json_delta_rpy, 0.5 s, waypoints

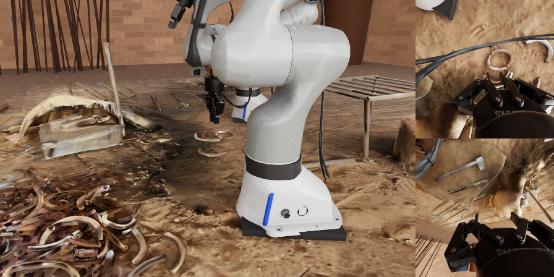R 354 -431 406, 50 1 -86, -2 100 0, 88. L 142 -126 66, 0 -1 -100, -43 90 -1, 32. Camera 98 936 383, 6 -94 -35, -100 -6 0

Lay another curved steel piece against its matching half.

{"left": {"position": {"x": 38.6, "y": 8.1, "z": 5.6}, "rotation": {"roll": 0.5, "pitch": -0.2, "yaw": 45.4}}}
